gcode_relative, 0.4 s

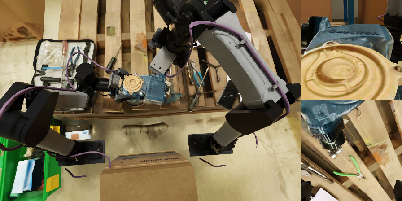R 328 -81 269, 21 16 -96, 51 82 25, 81. L 248 45 161, -14 -99 -4, -99 14 1, 84. Camera 50 2 722, 24 -4 -97, -6 -100 3

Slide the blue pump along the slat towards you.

T1 G91 G1 X0.4 Y-0.2 Z0.4 A0.1 B-0.1 C0.0 S80.6
T2 G91 G1 X1.1 Y0.2 Z0.3 A-0.1 B0.1 C-0.1 S45.5
